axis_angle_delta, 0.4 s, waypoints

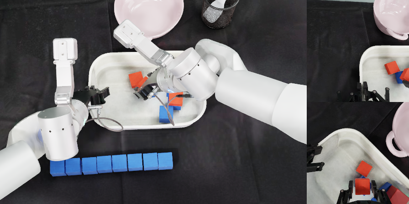R 528 12 63, 32 34 -88, 72 -70 0, 39. L 515 139 67, 64 -14 -76, -4 -99 15, 4. Camera 91 22 1110, 35 -2 -94, -6 -100 0

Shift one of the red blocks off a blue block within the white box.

right position: -0.1 0.1 -0.6; rotation: -0.92 0.12 0.38 0.2; gripper: 0.0
left position: 0.0 0.0 0.1; rotation: 0.54 0.13 -0.83 0.3; gripper: 0.0
